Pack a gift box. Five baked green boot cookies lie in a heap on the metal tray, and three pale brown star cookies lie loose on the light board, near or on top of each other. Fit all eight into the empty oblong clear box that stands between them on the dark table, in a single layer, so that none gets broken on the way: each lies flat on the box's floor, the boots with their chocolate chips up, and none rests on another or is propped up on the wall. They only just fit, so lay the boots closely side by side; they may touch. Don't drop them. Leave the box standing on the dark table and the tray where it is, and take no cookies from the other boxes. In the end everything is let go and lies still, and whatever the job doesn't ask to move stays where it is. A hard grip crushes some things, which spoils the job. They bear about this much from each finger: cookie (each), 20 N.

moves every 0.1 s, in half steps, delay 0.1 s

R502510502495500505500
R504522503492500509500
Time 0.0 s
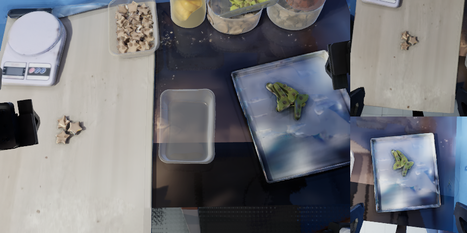C566 R566638329493588546599500515090 L424638304494589545599501512090

R505550507486500516500
R506576511484500519500
R499568512486498518500
R498568518490496516460
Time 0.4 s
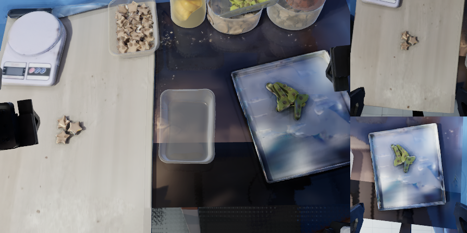C566 R569646329489591540599507511090 L424638304494589545599501512090

R495566522495494515460
R500580520492496517460
R498560518495496513480
R495558522497496514489
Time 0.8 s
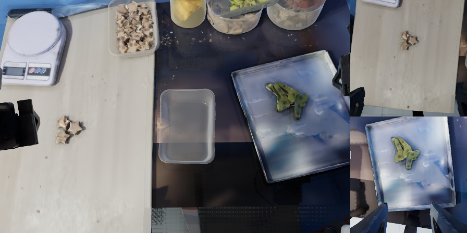C566 R569659330483593533598514510037 L424638304494589545599501512090

R491562523497496514500
R491580523493496515500
R492564517493496513500
R490562518495496513500
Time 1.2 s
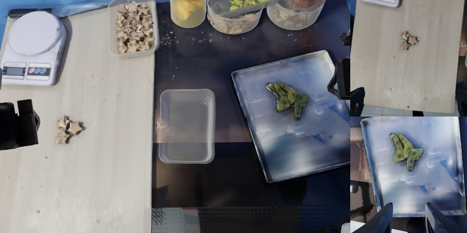C566 R569670333478593529598520509032 L424638304494589545599501512090

R485562521497498514500
R483580521492498517500
R485562515493498513500
R485558515496500511500
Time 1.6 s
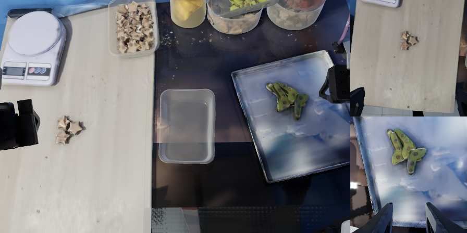C566 R568681335473593524596525508032 L424638304494589545599501512090

R482550517500502510500
R483556515498502510500
R484544509496502509500
R484536507498502508500
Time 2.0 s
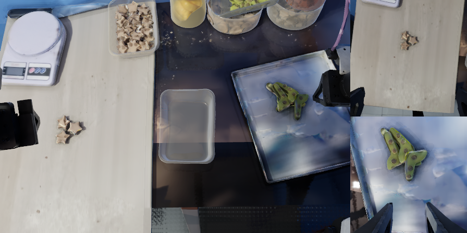C566 R568689337471593523596528507032 L424638304494589545599501512090

R485528505501502506500
R485532501499502506500
R486532499496500507500
R486528499496500507500
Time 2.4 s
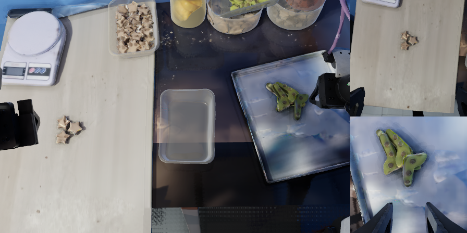C566 R567694338471592525596528506032 L424638304494589545599501512090

R486522499497500505500
R487520495497500505500
R487522495497500505500
R489526494495500505500
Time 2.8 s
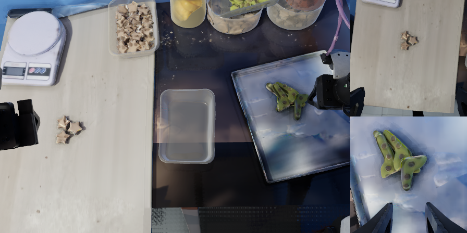C566 R567696339471592525596529506032 L424638304494589545599501512090

R489522494495500505500
R489516494495498505500
R488510491495498505500
R488508491495498505500
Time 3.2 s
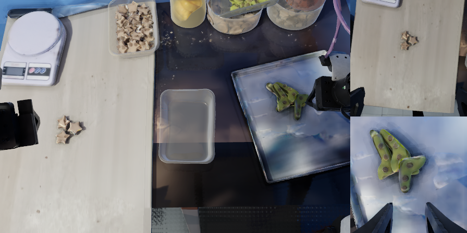C566 R567698339471592525596529506032 L424638304494589545599501512090

R488508491495498505500
R488508491495498505500
R489508492495500505500
R491504492
R495502493
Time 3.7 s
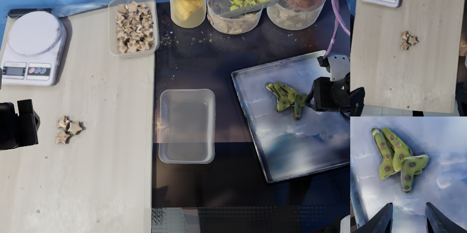C566 R566698339469592524595530506032 L424638304494589545599501512090

R497500495
R499500496
R499502496
R501502496
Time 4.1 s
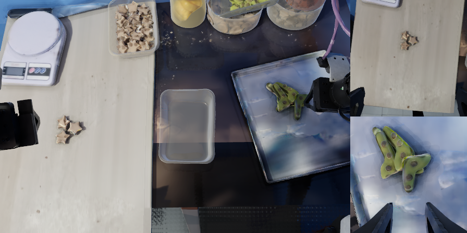C566 R565699339469592524595531505032 L424638304494589545599501512090

hold
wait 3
R495514503
R491530506
R485544511500502500500
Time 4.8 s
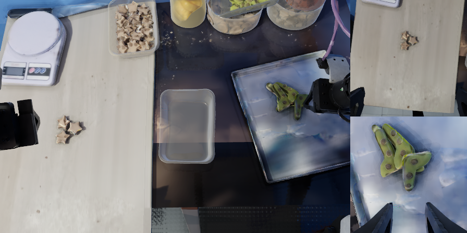C566 R565700338468592522595531505032 L424638304494589545599501512090

R486546518
R491538525506504499500
R494528527509504498500
R496522528509504498500
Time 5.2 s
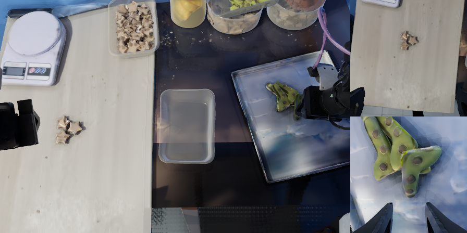C566 R562708337467593519594533503032 L424638304494589545599501512090

R497518526509502498500
R497516522507502497500
R498516518507502497500
R501512516507502497500
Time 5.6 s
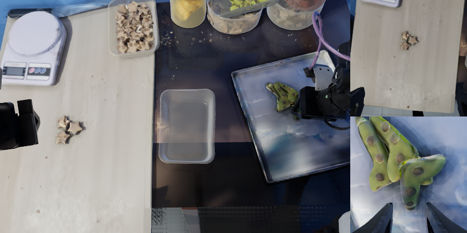C566 R561711339467592521594533503032 L424638304494589545599501512090

R501512516507502497500
R501512516507500497500
R501508516505500497500
R501506513
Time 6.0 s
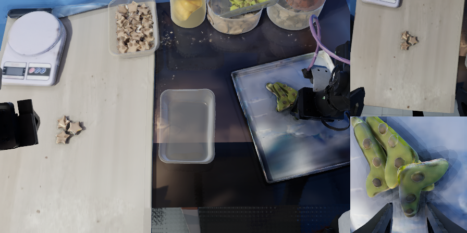C566 R560713340467592521594533503032 L424638304494589545599501512090

R501500513
R503498513505500497500
R503498513505500497500
R503498513507500497500
R503498513505500497500
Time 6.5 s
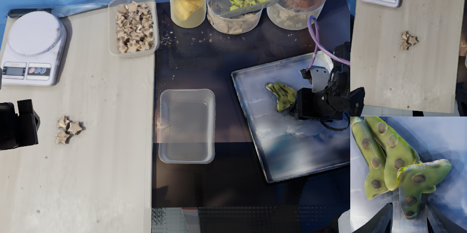C566 R560713340467592521594533503032 L424638304494589545599501512090

R504500509
R503500505
R503500505
R503498505
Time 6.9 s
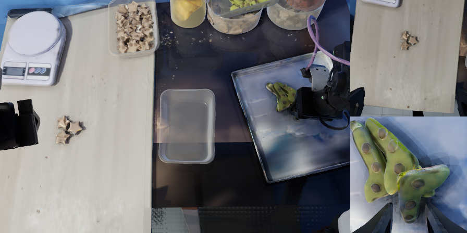C566 R560713341468592522595532503032 L424638304494589545599501512090

hold
R502498502
R501498504
R502498502
R500498502
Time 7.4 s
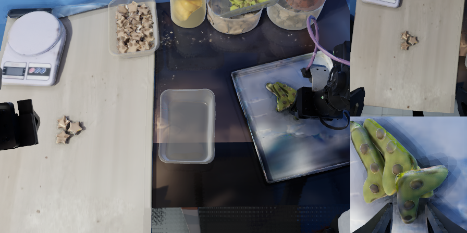C566 R561714341468592523595532503032 L424638304494589545599501512090

hold
hold
R500498500500500500483
R500498500500500500483
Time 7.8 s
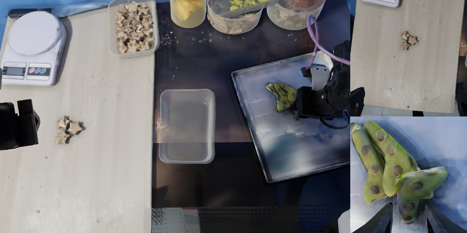C566 R561713341468592523595532503028 L424638304494589545599501512090

R500498500500500500490
hold
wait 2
R499476504 L500504502498496498500
R500452508 L500506502497492495500
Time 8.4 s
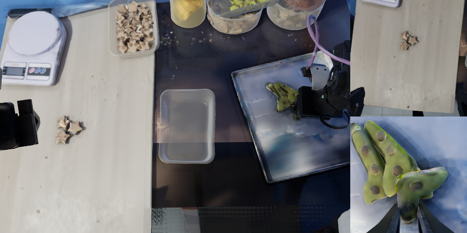C566 R561713341468592523595532503017 L424638304494589545599501512090

R499424506502498498500 L499514506492480490500
R496404497503496496500 L500520510489472485500
R494416489 L500518508489474485500
R484422478502484490500 L501522513489466483460
